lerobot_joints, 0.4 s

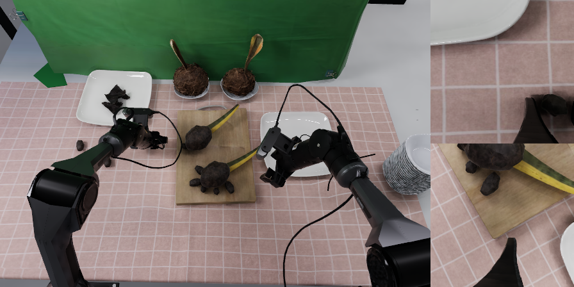R joints 11 89 -65 24 55 -62, 323 -155 134, 19 37 -91, 89 -46 0, 70. L joints -14 117 -76 7 29 -17, 459 207 15, 40 -3 -91, -2 -100 2, 35. Camera -28 0 863, 50 -1 -87, 2 -100 2
{"right_j1.pos": 11.3, "right_j2.pos": 89.2, "right_j3.pos": -64.9, "right_j4.pos": 24.0, "right_j5.pos": 54.6, "right_j6.pos": -62.3, "right_grip.pos": 70, "left_j1.pos": -14.0, "left_j2.pos": 116.8, "left_j3.pos": -75.7, "left_j4.pos": 7.2, "left_j5.pos": 29.3, "left_j6.pos": -17.4, "left_grip.pos": 35}

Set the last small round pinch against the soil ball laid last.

{"right_j1.pos": 11.3, "right_j2.pos": 89.2, "right_j3.pos": -64.9, "right_j4.pos": 24.0, "right_j5.pos": 54.6, "right_j6.pos": -62.3, "right_grip.pos": 70, "left_j1.pos": -14.0, "left_j2.pos": 116.8, "left_j3.pos": -75.7, "left_j4.pos": 7.2, "left_j5.pos": 29.3, "left_j6.pos": -17.4, "left_grip.pos": 3}
